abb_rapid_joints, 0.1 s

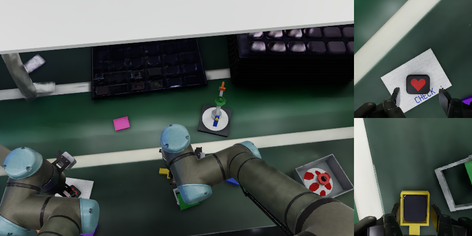R joints 106 -83 134 -142 -91 -62, 344 -23 32, 0 0 -100, -98 19 0, 50. L joints 79 -104 146 -134 -90 -146, 309 339 62, 1 -1 -100, -69 -72 0, 63. Camera 72 2 1024, 43 -5 -90, -11 -99 0
T_ROB_R: MoveAbsJ [105.9,-83.2,134.2,-141.8,-90.5,-62.4], vmax, fine, tool0;
T_ROB_R: g_MoveTo 49.9;
T_ROB_L: MoveAbsJ [79.1,-103.7,146.2,-133.6,-89.9,-146.1], vmax, fine, tool0;
T_ROB_L: g_MoveTo 62.6;

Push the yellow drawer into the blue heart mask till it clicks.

T_ROB_R: MoveAbsJ [105.9,-89.1,131.5,-133.4,-90.5,-62.4], vmax, fine, tool0;
T_ROB_R: g_MoveTo 50.0;
